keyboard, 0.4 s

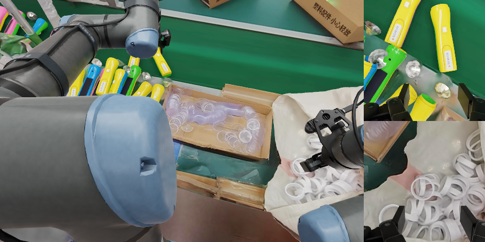R 393 578 158, 23 96 16, 89 -28 36, 69. L -106 597 566, -5 97 23, 95 -2 30, 62. Camera 768, 1 90 43, 100 -1 0

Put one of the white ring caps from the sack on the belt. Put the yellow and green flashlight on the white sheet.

R> a4 f43 w2 k4 q5 l3 L> d19 f55 w65 k3 q6
